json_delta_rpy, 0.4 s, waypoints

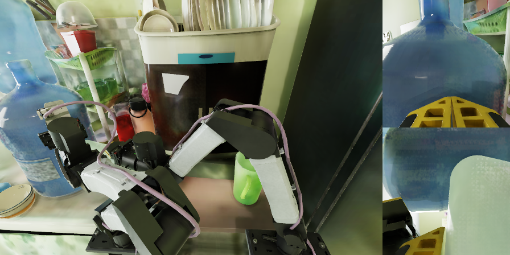R 164 312 211, 37 93 0, 0 0 -100, 9. L 176 448 319, 67 70 23, 72 -69 0, 0. Camera -259 1 559, 85 8 -52, 7 -100 -3

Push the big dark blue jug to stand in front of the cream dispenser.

{"right": {"position": {"x": 0.5, "y": -0.5, "z": 3.7}, "rotation": {"roll": 0.3, "pitch": -0.2, "yaw": 0.1}, "grip": 0.00}, "left": {"position": {"x": -1.0, "y": -0.6, "z": -3.7}, "rotation": {"roll": -1.4, "pitch": 1.0, "yaw": 0.4}}}
